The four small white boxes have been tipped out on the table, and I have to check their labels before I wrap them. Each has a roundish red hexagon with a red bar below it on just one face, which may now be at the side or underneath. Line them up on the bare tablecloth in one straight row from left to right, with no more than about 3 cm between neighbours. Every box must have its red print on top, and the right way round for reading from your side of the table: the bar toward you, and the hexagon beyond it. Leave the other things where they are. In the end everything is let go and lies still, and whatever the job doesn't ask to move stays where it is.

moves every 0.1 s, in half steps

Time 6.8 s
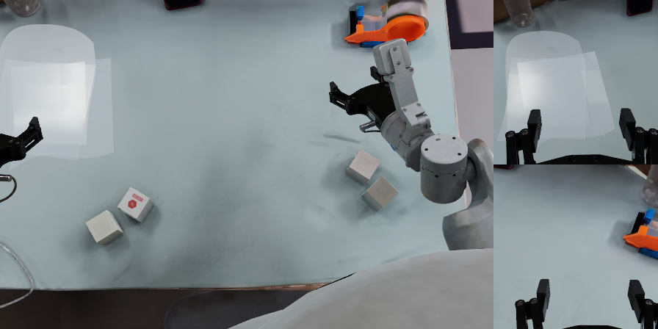C574 R543709350468556577592500539070e591673224 L410682319504558581600501495070e441674201

R510502494 L512512495496508507486
R517504488500496500500 L524522487493516513486
R524508485500492500500 L526528484489524520490
R526508484500490498500 L524528485488526524500
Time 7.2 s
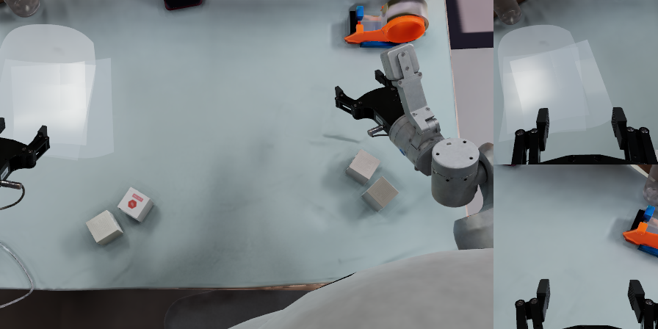C574 R546710348464555575590500543070e594672223 L414685317507563578598510482056e437672198

R529508482499490498500 L522526485486528523500
R527508482498488500500 L524526485486528523500
R529508482500486498500 L520526484486528525500
R533512481500486498500 L522526485486528523500
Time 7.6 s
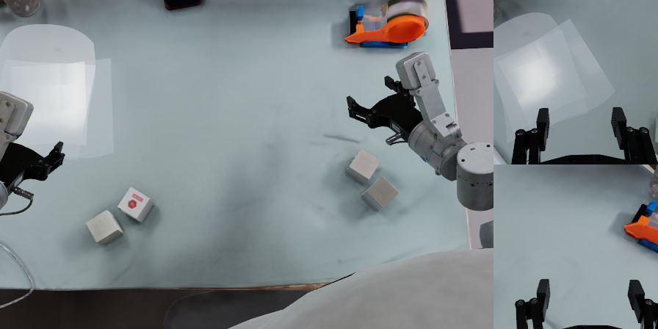C574 R551711345457555572586500551070e602669221 L419690315511571570589524462056e427667195

R536514480499486498500 L522524485488530526500
R536514480499486498500 L522524487488530526500
R534512479499484498500 L522522487486528523500
R536512478499484498500 L521520489486528523500
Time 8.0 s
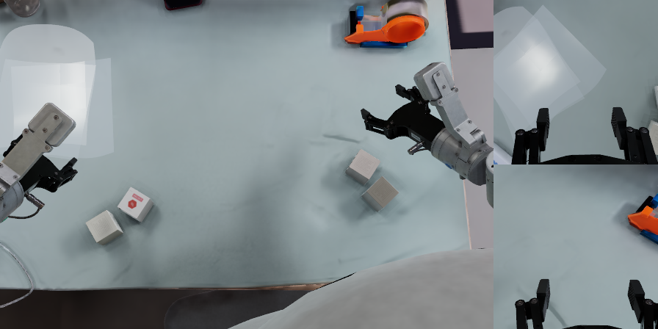C574 R557712341450555566580500560070e610664221 L424695312511579560575533442056e418661195

R536512480499486498500 L521520489488528524500
R536514480499486498500 L521522489488528524500
R534512479498486500500 L522522487488530526500e450456519
R536512478498486500500 L521518489488530526500e449454523
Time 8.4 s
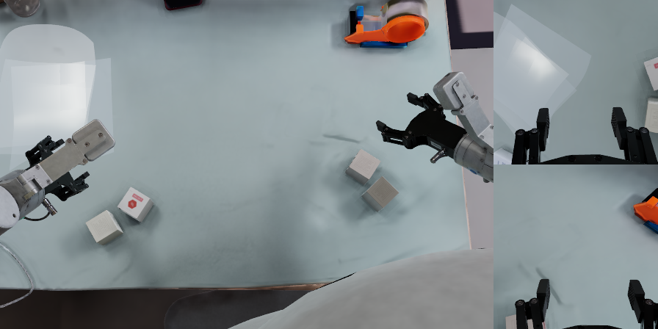C574 R563714337443556560573500569070e616660221 L429700309508586551555539426056e410655198

R536512478499484498500 L519518488488530526500
R536512480499484498500 L521518490488528524500
R535512482500486498500 L521518490488528524500
R536512480500486498500 L521518490490530524500e472468539
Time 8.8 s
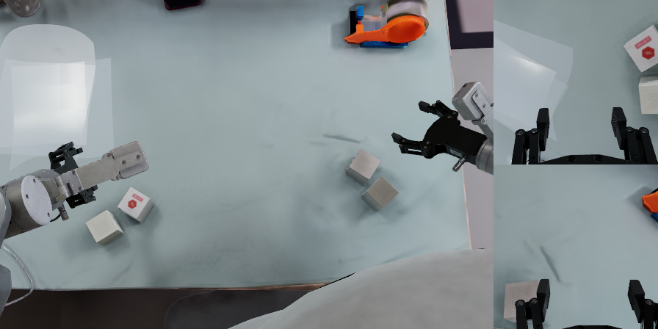C574 R569716332437556554564499577070e621656221 L433705306502591542531539413056e405650205

R534512477499486498500 L521518490490530524500e472466541
R534512479499486498500 L517518490488528524500
R533510481498484500500 L520518492488528524500
R535510482498484500500 L522518493488528524500
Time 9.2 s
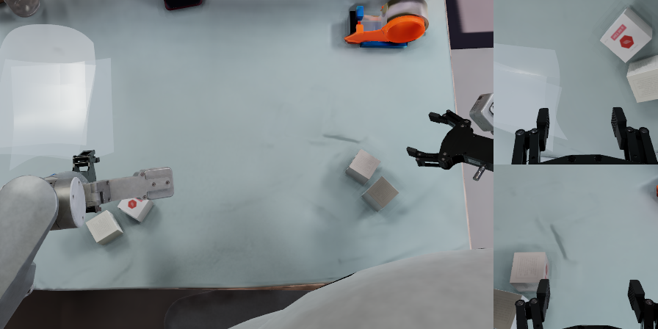C574 R575718328431556545555500584070e625653223 L436709303493594534506534406056e402646212

R537508484500486498500 L525518491489528522500e492482550
R535508484500486498500 L525520491489528522500e492478553
R533510483499486498500 L516516493490528526500
R533508483500486500500 L522518493488530524500
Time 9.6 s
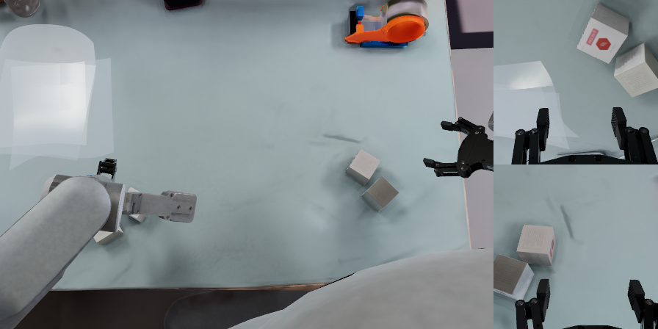C574 R581719324427557538546500589070e628650226 L441714301484595528482525405056e402643222

R531508483500486500500 L527520492487530522500
R533510483499486498500 L517516496488528524500
R530508485500484498500 L516512500492528525500
R528506486500486500500 L515510499493526523500
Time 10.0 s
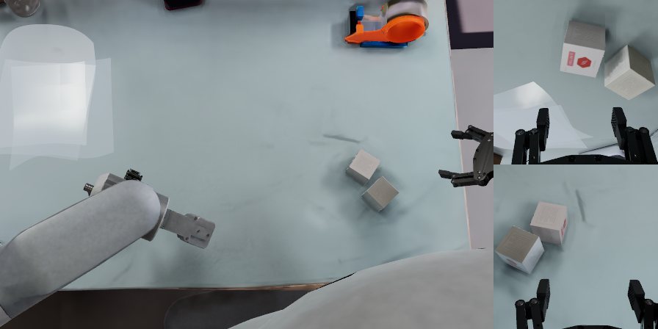C574 R587721320423557529535500594070e630648229 L446718298474594524460512409056e402635237

R521504490500492500500e516480518 L510506500494518515500e514460563
R515502495500496500500e519478515 L508504502497512512500
R517506490499494498500 L508506502498510510500
R514506491 L511510496496508507500
